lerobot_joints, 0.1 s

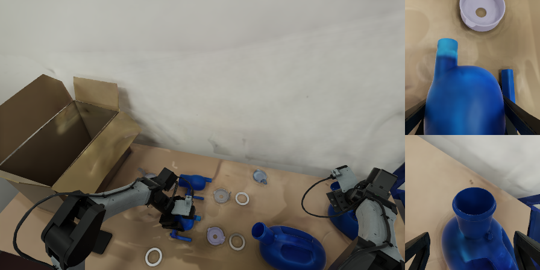R joints -41 89 65 -27 -10 -54, 333 -557 164, 58 -28 -76, 15 -89 44, 86. L joints -32 115 73 -37 33 66, 287 22 39, -16 -54 -82, -98 20 5, 66. Camera -42 -52 864, 69 0 -73, 0 -100 0
{"right_j1.pos": -40.6, "right_j2.pos": 88.8, "right_j3.pos": 64.7, "right_j4.pos": -26.8, "right_j5.pos": -9.9, "right_j6.pos": -54.2, "right_grip.pos": 88, "left_j1.pos": -31.9, "left_j2.pos": 115.5, "left_j3.pos": 73.5, "left_j4.pos": -37.5, "left_j5.pos": 33.0, "left_j6.pos": 65.5, "left_grip.pos": 67}

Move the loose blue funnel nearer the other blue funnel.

{"right_j1.pos": -40.6, "right_j2.pos": 88.8, "right_j3.pos": 64.7, "right_j4.pos": -26.8, "right_j5.pos": -9.9, "right_j6.pos": -54.2, "right_grip.pos": 88, "left_j1.pos": -32.3, "left_j2.pos": 116.0, "left_j3.pos": 72.7, "left_j4.pos": -36.7, "left_j5.pos": 35.2, "left_j6.pos": 65.8, "left_grip.pos": 32}
